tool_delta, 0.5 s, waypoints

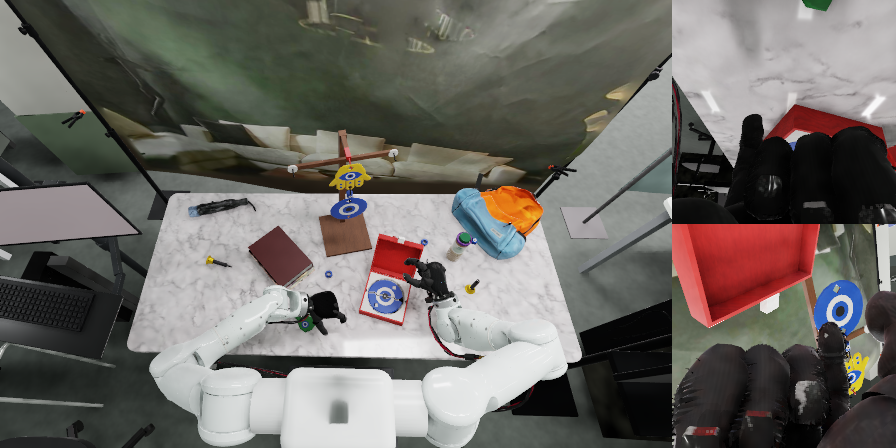R 221 1086 443, -90 33 28, -11 47 -88, 25, tips -23 -148 181, -17 -172 175, -14 -128 91, -2 -131 77, 6 -133 70. L -33 1220 292, 15 84 -53, 79 22 57, 58, tips -52 129 198, -33 193 200, -29 126 96, -17 127 82, -2 122 75. Camera 1291, -1 87 49, 100 1 0

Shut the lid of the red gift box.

R502460505458531458504t500500500i500500500r500500500 L500500500500500500502t501501500i500500500l500500500
